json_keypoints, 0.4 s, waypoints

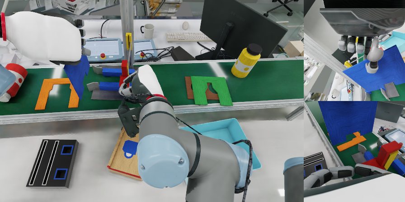R 553 65 375, 42 77 -48, 88 -47 0, 0, tips -24 112 197, -22 128 202, -33 93 138, -54 91 136, -77 93 132. L 632 224 436, 52 7 -85, 4 -100 -6, 3, tips 4 119 189, 7 138 192, 21 107 130, 41 110 127, 63 116 119. Camera 182 11 825, 56 -6 -83, -4 -100 5
{"right": {"points": [503.0, -27.9, 433.2, 544.2, 69.3, 375.2, 561.8, 59.8, 375.3], "thumb": [-24.2, 112.3, 197.2], "index": [-21.9, 127.7, 202.1], "middle": [-33.3, 93.0, 137.8], "ring": [-54.1, 90.8, 136.1], "little": [-76.9, 93.2, 131.8]}, "left": {"points": [569.5, 215.7, 537.8, 632.5, 212.9, 435.1, 631.6, 235.5, 436.5], "thumb": [3.8, 118.6, 189.1], "index": [7.2, 137.6, 191.5], "middle": [20.7, 106.6, 130.4], "ring": [41.3, 109.5, 126.6], "little": [62.7, 115.6, 119.0]}}

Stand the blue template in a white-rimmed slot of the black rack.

{"right": {"points": [502.9, -27.8, 433.2, 544.1, 69.3, 375.2, 561.7, 59.9, 375.2], "thumb": [-24.3, 111.9, 197.5], "index": [-21.8, 127.1, 201.7], "middle": [-33.3, 93.0, 137.9], "ring": [-54.1, 90.8, 136.3]}, "left": {"points": [391.5, 340.2, 480.2, 449.6, 330.8, 375.1, 448.3, 350.7, 374.5], "thumb": [3.9, 118.4, 189.3], "middle": [20.7, 106.6, 130.2], "little": [62.6, 115.6, 118.9]}}
